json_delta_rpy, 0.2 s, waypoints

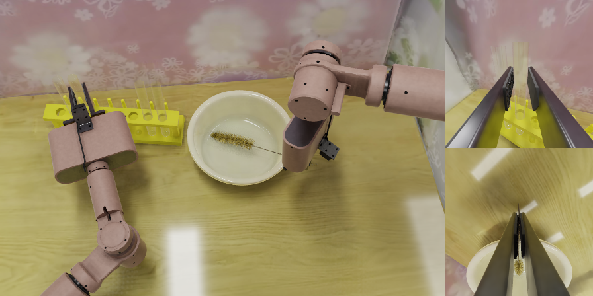R 460 -153 92, -5 -7 -100, -81 59 0, 2. L 614 293 175, 96 26 -7, 26 -97 1, 19. Camera 66 49 951, 46 -4 -89, -8 -100 0

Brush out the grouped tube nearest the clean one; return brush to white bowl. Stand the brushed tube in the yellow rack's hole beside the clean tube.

{"right": {"grip": 0.36}, "left": {"position": {"x": 0.0, "y": 0.0, "z": -2.8}, "rotation": {"roll": 0.4, "pitch": 0.4, "yaw": 0.0}, "grip": 0.38}}
